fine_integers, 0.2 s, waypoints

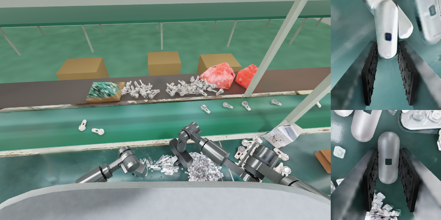R 430 -88 12, -1 0 -100, 83 56 0, 19. L 355 186 12, 0 0 -100, -39 -92 0, 19. Base. Camera 60 1 942, 66 0 -75, -1 -100 0
42972,-8789,1207,-14744,-27677,25,1893,35471,18584,1215,-30772,6312,-53,1929,0,0,0

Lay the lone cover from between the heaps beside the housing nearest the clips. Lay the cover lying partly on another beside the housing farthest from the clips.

42772,-8788,1807,-14907,-27656,-26,1355,35471,18584,2015,-30767,6306,6,1375,0,0,4
